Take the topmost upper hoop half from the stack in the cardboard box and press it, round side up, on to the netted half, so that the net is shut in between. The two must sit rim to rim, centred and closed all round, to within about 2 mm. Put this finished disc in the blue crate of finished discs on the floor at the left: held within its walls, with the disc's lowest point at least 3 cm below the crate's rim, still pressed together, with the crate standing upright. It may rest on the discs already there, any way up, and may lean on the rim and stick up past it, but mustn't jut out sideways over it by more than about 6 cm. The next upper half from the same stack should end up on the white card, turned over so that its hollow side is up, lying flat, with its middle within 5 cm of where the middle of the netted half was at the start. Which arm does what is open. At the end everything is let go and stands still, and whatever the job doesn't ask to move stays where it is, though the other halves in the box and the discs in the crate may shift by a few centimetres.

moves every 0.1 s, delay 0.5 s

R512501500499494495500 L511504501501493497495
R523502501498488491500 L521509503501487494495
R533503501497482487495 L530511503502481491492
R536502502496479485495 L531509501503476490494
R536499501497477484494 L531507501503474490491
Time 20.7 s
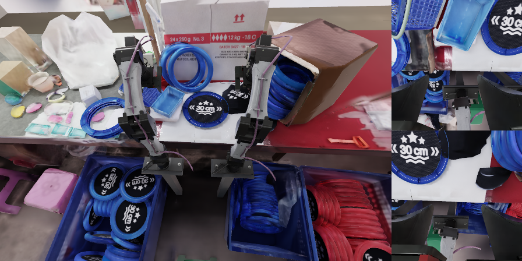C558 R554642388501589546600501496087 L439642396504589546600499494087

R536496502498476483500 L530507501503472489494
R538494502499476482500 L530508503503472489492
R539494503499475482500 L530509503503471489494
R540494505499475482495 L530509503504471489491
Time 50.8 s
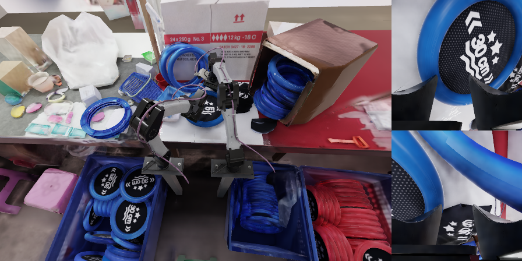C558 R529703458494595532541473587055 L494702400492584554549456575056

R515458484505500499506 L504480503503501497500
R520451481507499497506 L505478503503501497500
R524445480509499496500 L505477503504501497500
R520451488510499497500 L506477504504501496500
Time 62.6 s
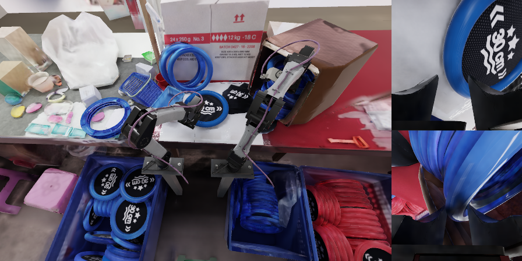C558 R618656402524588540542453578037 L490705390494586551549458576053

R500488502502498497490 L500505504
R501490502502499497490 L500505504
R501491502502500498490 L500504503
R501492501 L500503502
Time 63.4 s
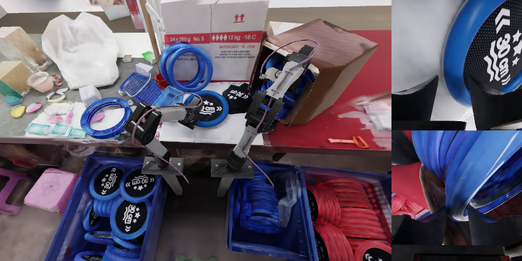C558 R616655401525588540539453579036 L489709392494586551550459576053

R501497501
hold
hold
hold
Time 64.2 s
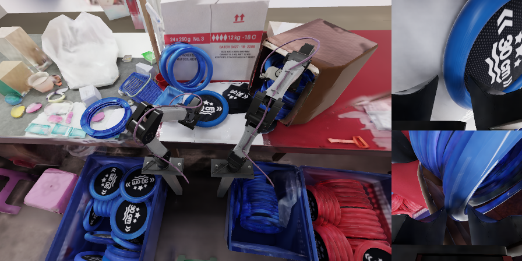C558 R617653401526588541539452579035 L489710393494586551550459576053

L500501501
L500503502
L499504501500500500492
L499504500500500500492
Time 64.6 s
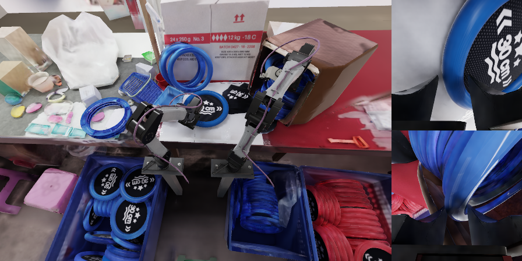C558 R617653401526587541539452578035 L490710393494586551550459576053

L499503500500500500490
L500502500500500500494
L499501499
hold
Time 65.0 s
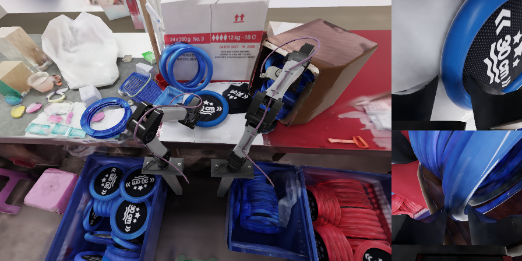C558 R617653401526587541539452578035 L490711394494586551550458576051

hold
hold
L500500500500500500493
L500500500500500500493
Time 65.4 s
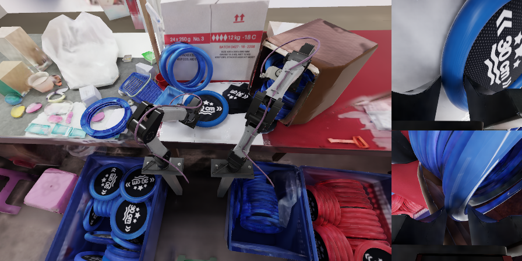C558 R617653401526587541539452578035 L490711394495586551550458576041

hold
hold
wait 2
L499500499499500500464
L499500499499500500464
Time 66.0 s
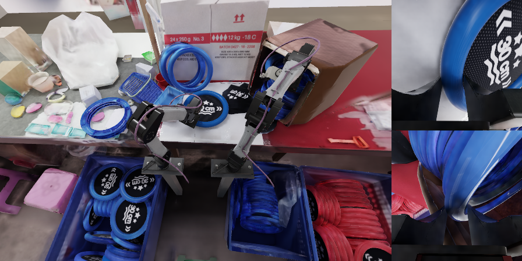C558 R617653401526587541539452578035 L490711394495586552550457576037

L500500499499500500465
hold
hold
hold
hold
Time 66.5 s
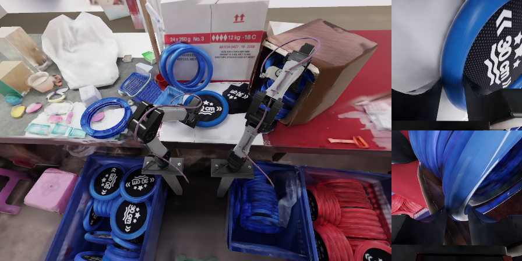C558 R617653401526587541539452578035 L490711394495586552550457576037

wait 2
L502496500
L503492499
L509485495
L515478492
L523467490
L529457491505500498490
L525463498507500497490
L519471508509499495490
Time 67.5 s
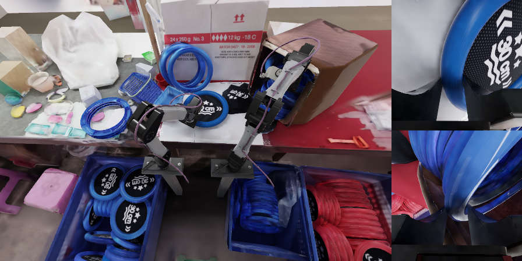C558 R617653401526587541539452578035 L489710393494587550550460577037

L513477513510497495490
L511479513509497495490
L511479513509497495490
L511479513509498495490
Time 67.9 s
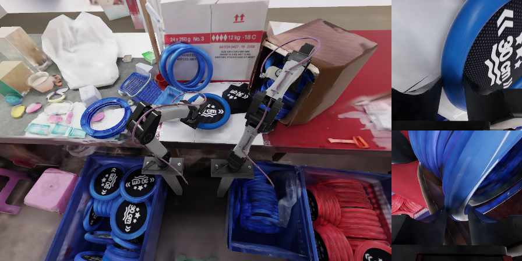C558 R617653401526587541539452578035 L493705385491589544554467578036

L509482511508498496490
L506488508506499498490
L503494505503499499490
L501498502
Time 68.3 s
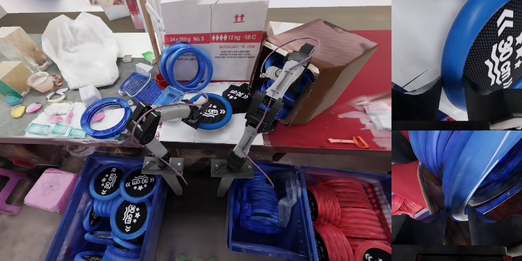C558 R617653401526587541539452578035 L494704386492589545552466578036

hold
hold
hold
L496480495501501499490
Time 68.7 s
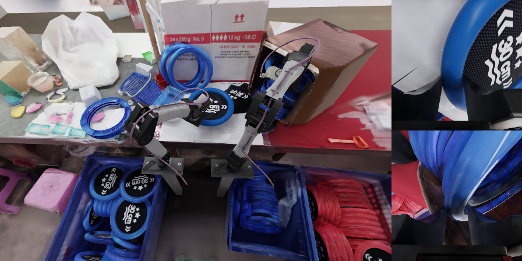C558 R617653401526587541539452578035 L496699388493586550550459576036

L492461491501503499490
L490444488502504499490
L492441489502505498490
R493497495 L484449489502504500490
R486493491 L476457489501504501490
R475491483 L457469493502501502490
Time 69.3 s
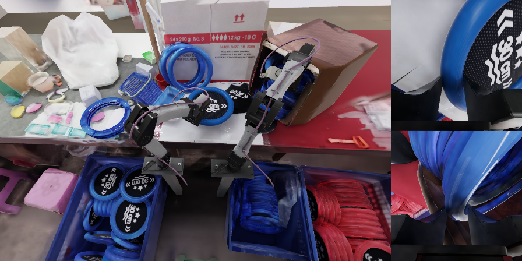C558 R617653401526587541539452578035 L494691387494586551550459576036

R466490476 L442478498503498502490
R460492470 L429486498502497503490
R459496469 L424495495501498505490
R458502469 L423505492498500507490
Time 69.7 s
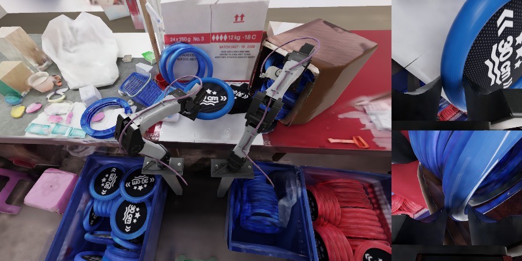C558 R616653401526588541539452579035 L490674383497584554551455573036

R459505469498502502490 L427510491496503507490
R459505468498502502490 L434510490496506505490
R460505468498503501490 L440509488496508503490
R460504468499503501490 L448510481496509501490
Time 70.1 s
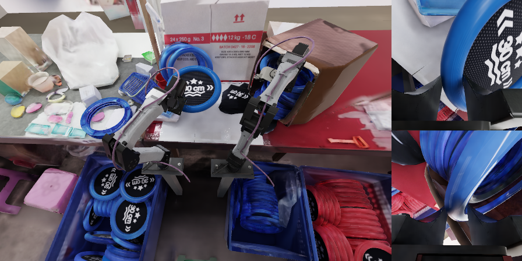C558 R603648394526586543537450578035 L463661386489576564538444574036

R459505469499504501490 L454509478498509500490
R453505474498504502490 L460508470499507499490
R447505479498504502490 L464507463500505499490
R444505483498506503490 L467508455500503499490
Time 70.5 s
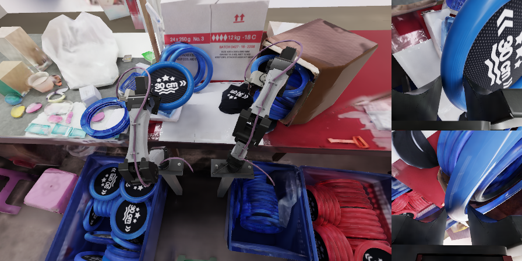C558 R591647387526586543536450579035 L436659384475574562530445578036

R445505484498508504490 L467507452501502500490
R452502486499511508490 L467505450502502502490
R458496488501512512490 L465504451503501503490
R464490492502512517490 L463503451504501504490
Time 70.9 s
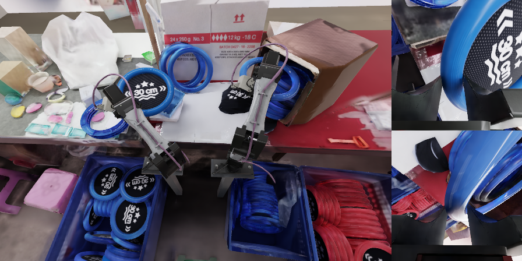C558 R574645381524586544533450580035 L415660371466576556522449583036

R464491494501510521490 L461504450504500505490
R462493495500508525490 L463508450505498504490
R458494495499505528490 L465512450505496504490
R455494494499504530490 L469518450505494503490
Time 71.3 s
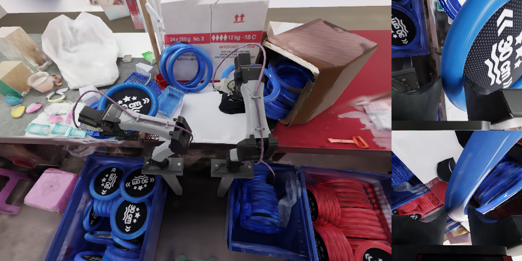C558 R554645377517590541535455582035 L401663349457579544507454588036

R453494494498502530490 L473524450505492501490
R453494492497501530490 L480534451506490498490
R453494492497501530490 L486541451507489496490
R456494492497501531490 L493551451507487494490
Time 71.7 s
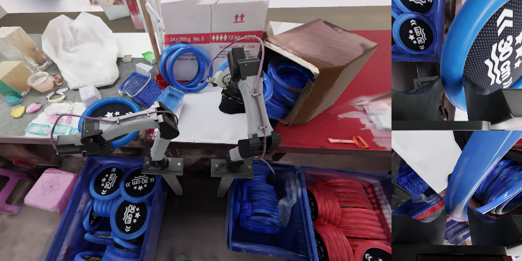C558 R544640376503590542550462578035 L387667328451580535495457590036

R458492493497501531490 L499560452507486491490
R461491492498500531490 L504567458508486489490
R465492491498500531490 L506570463509486489490
R470495489497500531490 L506574474510487489490
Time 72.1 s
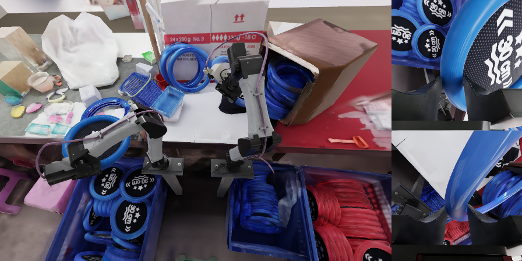C558 R531638375477587543562479576035 L377677304445580523478460589036

R472498489495499531490 L506576483510488490490
R474498490495498531490 L507581497511490490490
R476498490495498531490 L508584507511491491490
R478498489495497532490 L509588519511494491490
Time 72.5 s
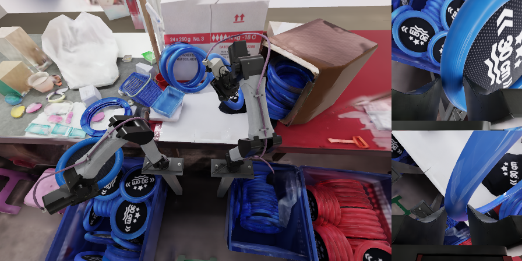C558 R521634375454576546566495575035 L373695284448585511461465585036

R480497489496497532490 L509590529511496491490
R480496488496496532490 L509592536511497491490
R480496488496495532490 L510592541512498491490
R480496487496495533490 L512592541512498490490
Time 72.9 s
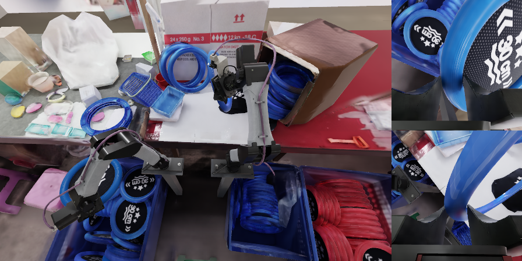C558 R516633375439563548568511573035 L371715276451587504451469581036

R482496486495495533490 L513591541511498490490
R482496483492495533490 L513587539510498491490
R483497482490495533490 L510583535509498492490
R484500481487494533490 L508571526508499495490
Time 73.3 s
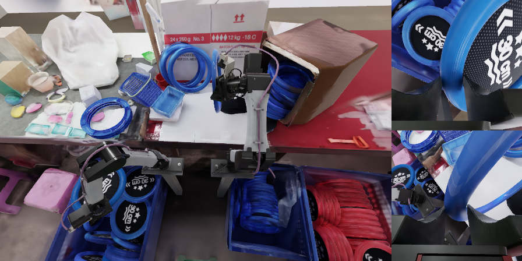C558 R513632375425543550563527572035 L368741277455589500446472579036

R485505479481494534490 L508561521507499496490
R487510481475493534490 L511553519508500497490
R489514485470494534490 L512550519508500498490
R491514490469494534490 L513542520508501498490
